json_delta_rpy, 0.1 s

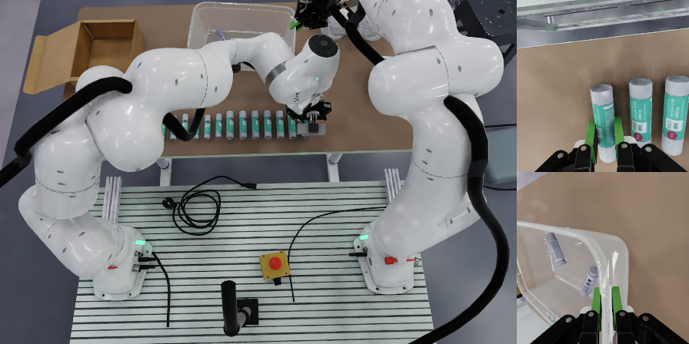R 664 -160 97, 6 64 -77, -7 -77 -64, 15. L 360 -178 23, 0 0 -100, 0 100 0, 22. Camera -163 -17 1006, 34 -1 -94, -3 -100 0

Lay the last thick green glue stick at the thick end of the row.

{"right": {"grip": 0.51}, "left": {"grip": 0.40}}
